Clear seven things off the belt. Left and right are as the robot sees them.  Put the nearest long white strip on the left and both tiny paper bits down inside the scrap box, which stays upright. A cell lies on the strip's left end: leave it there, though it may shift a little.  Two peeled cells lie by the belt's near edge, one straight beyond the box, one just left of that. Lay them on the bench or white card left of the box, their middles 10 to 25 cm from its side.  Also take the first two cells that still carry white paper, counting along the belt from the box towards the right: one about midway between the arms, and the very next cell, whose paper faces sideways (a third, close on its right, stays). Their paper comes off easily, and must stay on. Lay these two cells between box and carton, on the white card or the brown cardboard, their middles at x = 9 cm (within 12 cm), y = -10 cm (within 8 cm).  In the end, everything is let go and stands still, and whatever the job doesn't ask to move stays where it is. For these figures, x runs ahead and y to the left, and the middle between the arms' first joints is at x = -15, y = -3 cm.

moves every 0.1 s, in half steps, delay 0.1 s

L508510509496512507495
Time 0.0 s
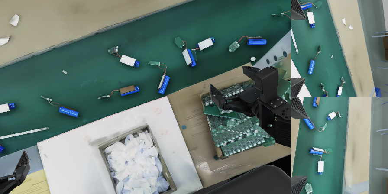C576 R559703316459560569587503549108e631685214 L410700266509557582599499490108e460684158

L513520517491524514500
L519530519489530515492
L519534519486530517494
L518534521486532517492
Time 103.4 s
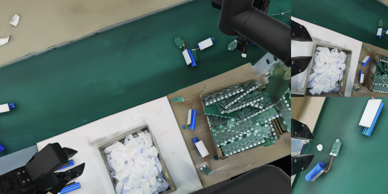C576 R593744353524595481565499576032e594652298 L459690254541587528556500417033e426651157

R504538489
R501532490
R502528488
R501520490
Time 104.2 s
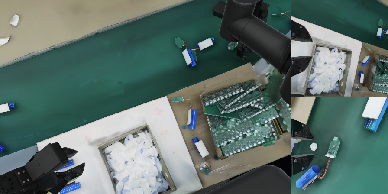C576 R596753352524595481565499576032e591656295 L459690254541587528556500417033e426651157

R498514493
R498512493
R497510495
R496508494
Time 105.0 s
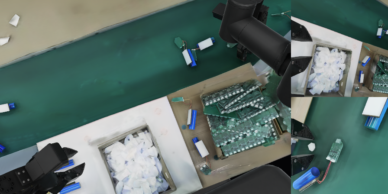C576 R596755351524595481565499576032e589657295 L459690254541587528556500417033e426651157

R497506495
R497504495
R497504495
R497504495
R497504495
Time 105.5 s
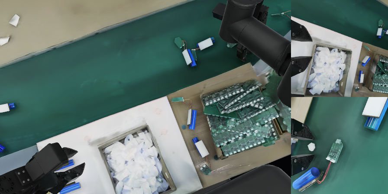C576 R596755351524595481565499576032e590657295 L459690254541587528556500417033e426651157

R497504495
R497504495
R497504495
R498502493
R496500492
R498500493497500501494
R499500496500502500494
R501500498500502500488
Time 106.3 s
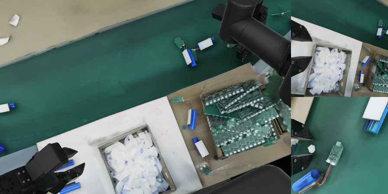C576 R595755350523595480565500576030e591657295 L459690254541587528556500417033e426651157

R502500501500500500488
R504500501500498500488
R504502499500498500488
R504502499501500498490
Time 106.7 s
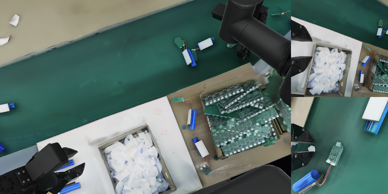C576 R595755350523595480565500576018e591657295 L459690254541587528556500417033e426651157

R503502499501500498491
R503502499500500500494
R503502499498500499494
R503502499498500499504
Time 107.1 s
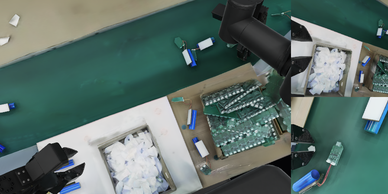C576 R595755350523595480566500575017e591657295 L459690254541587528556500417033e426651157

hold
hold
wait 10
R497482503
R492464506
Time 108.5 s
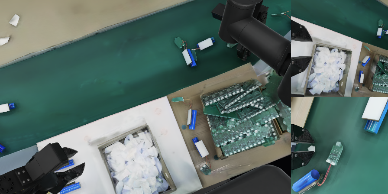C576 R595755350523595479566500576017e590657295 L459690254541587528556500417033e426651157

R478444516
R468436519
R453442514503490505500
R448450510503482509500
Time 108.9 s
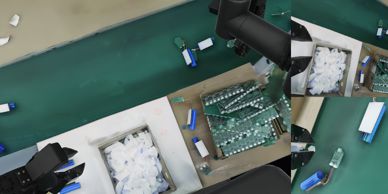C576 R590746350523595479565502576017e592653297 L459690254541587528556500417033e426651157

R444460505503480511500
R439466501502480513500
R435470493500478513500
R435472492500480513500
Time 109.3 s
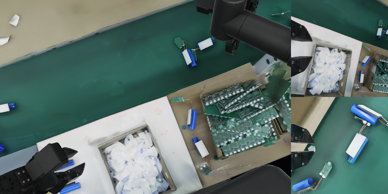C576 R577739350517597482553506585017e597650298 L459690254541587528556500417033e426651157

R435476485500480513500
R438478478502478513500
R442478471502478513500
R446482466500480513500
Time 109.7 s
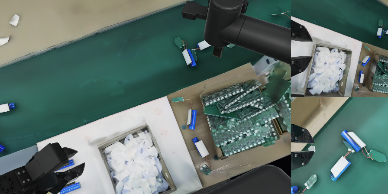C576 R564736345511598484538511592017e600649299 L459690254541587528556500417033e426651157

R450484459500480513500
R454486455500480513500
R457488452500480513500
R458488448500480513500e522498497
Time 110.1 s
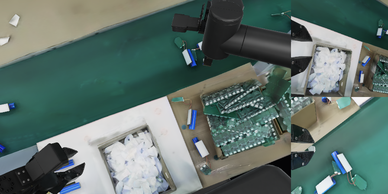C576 R554733336504599485523514596017e604649298 L459690254541587528556500417033e426651157

R460488447500480513500e522498497
R463484452500478513500
R462488448500478513500
R461490445500480513500
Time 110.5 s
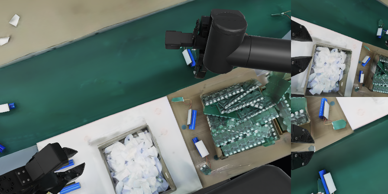C576 R545731325498599484506516598017e608650297 L459690254541587528556500417033e426651157

R461490445500480513500
R460488447500480513500
R462488448500480513500
R460490447500478513500
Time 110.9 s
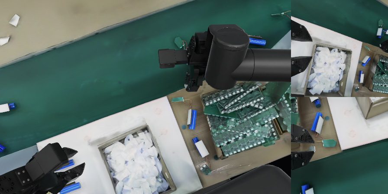C576 R537730313491598483490517598017e610653295 L459690254541587528556500417033e426651157

R461490445500478513500
R461490445500480513500
R461488445500480513500
R459488445500478513500e497500501
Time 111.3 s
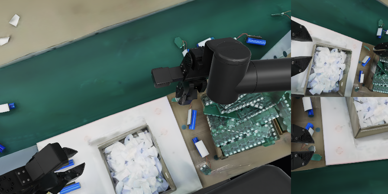C576 R529728302485597480474516595017e611655294 L459690254541587528556500417033e426651157

R457490444500478513500e496500501
R460488449500478513500
R459490446500478513500
R461494445500480513500
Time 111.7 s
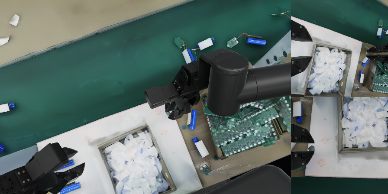C576 R520726290480595477458513590017e609657293 L459690254541587528556500417033e426651157

R460494443500480513500
R462494443500478513500
R460496443500478513500
R461496445500480513500
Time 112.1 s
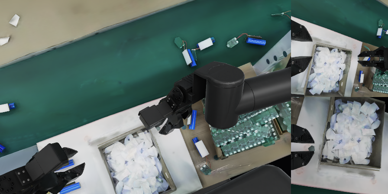C576 R512725278475593473444509582017e607659292 L459690254541587528556500417033e426651157

R460498443500478513500
R459500445500478513500
R461508445498480512500
R467512453499482510500
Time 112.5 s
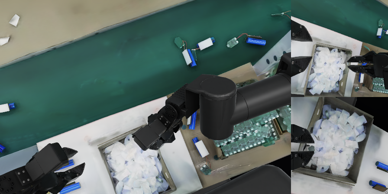C576 R503725266471590468431504573017e603662292 L459690254541587528556500417033e426651157

R480510470500488506500e487500502
R485516480501492504500
R487520489503494503500
R487520487
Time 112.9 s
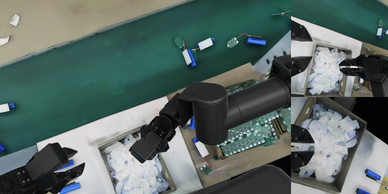C576 R499728260469588464425501567017e600663291 L459690254541587528556500417033e426651157

R494512492502498501500
R499512497
R499514502
R499516502
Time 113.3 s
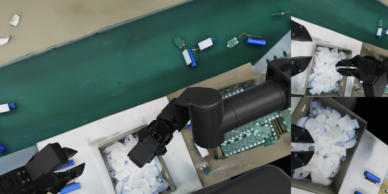C576 R497732258469588464425500566017e599665290 L459690254541587528556500417033e426651157

R497514501
R499512502
R501512503
R501512504
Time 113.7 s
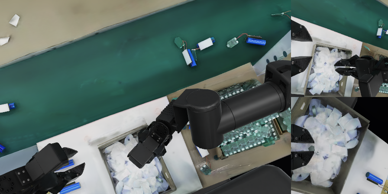C576 R497734257469588464425500566017e599666289 L459690254541587528556500417033e426651157

R501508504
R501502504
hold
hold
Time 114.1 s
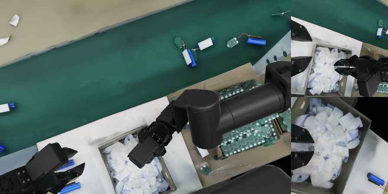C576 R497736257469588464425500566017e599666289 L459690254541587528556500417033e426651157

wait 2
R499500502500500500516
R499500502500500500516
R499500502500500500513
R499500502500500500505
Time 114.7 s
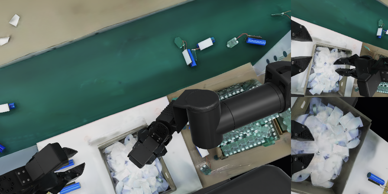C576 R497736258469588465425500566030e599666289 L459690254541587528556500417033e426651157

hold
hold
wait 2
R500482500
R500464500
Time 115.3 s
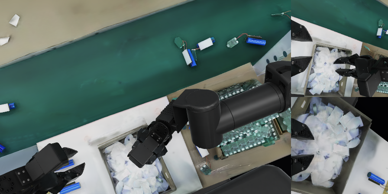C576 R497735258469588465425500566032e599665289 L459690254541587528556500417033e426651157

R503436503
R510418508
R522408518
R532408523
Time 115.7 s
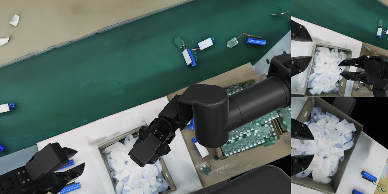C576 R499722258470588464424501565032e600661292 L459690254541587528556500417033e426651157

R543414529
R547416530
R541430528
R534444524
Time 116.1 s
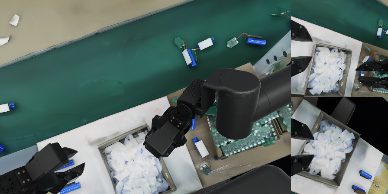C576 R508706263470588464424501565032e608653295 L459690254541587528556500417033e426651157

R524462516
R515474511
R507488504
R503496503
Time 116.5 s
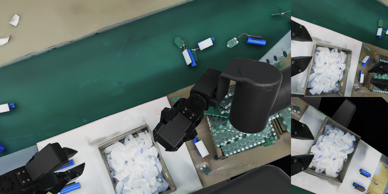C576 R513698266469588465424500566032e613649296 L459690254541587528556500417033e426651157

hold
hold
hold
hold
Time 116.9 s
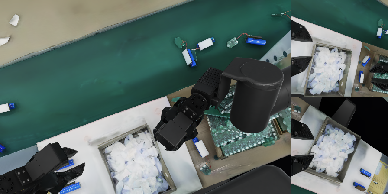C576 R513698266469588465425500566032e613649296 L459690254541587528556500417033e426651157

hold
hold
hold
hold
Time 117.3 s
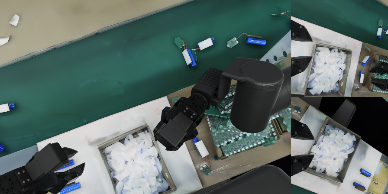C576 R513698266469588465425500566032e613649296 L459690254541587528556500417033e426651157

hold
hold
hold
hold
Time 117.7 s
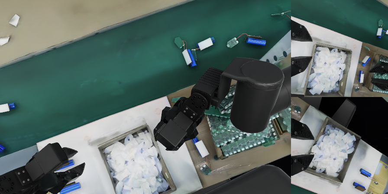C576 R513698266469588465425500566032e613649296 L459690254541587528556500417033e426651157

done
